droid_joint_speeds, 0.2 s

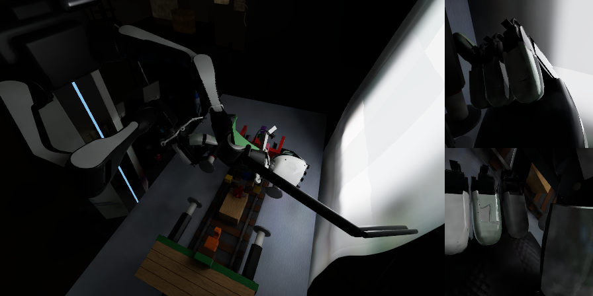R joints -19 -102 45 129 89 12, 367 105 157, 99 2 11, -11 9 99, 28, tips 39 95 68, 40 41 73, 23 74 8, 39 72 -5, 53 72 -17. L joints 11 -111 110 72 61 29, 595 136 138, -3 33 -94, 100 6 -1, 28, tips 29 -100 73, 31 -45 74, 20 -74 9, 32 -73 -5, 47 -73 -20. Camera 619 -317 679, -32 60 -73, 88 47 0

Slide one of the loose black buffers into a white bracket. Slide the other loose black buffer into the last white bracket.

[0.19, -0.15, 0.25, 0.55, -0.15, 0.36, 1.00, 0.000, 0.000, 0.000, 0.000, 0.000, 0.000, 0.000, 0.000, 0.000, 0.000, 0.000, 0.000, 0.000, 0.000, 0.000, 0.00, 0.00, 0.00, 0.00, 0.00, 0.00, 1.00, 0.000, 0.000, 0.000, 0.000, 0.000, 0.000, 0.000, 0.000, 0.000, 0.000, 0.000, 0.000, 0.000, 0.000, 0.000]
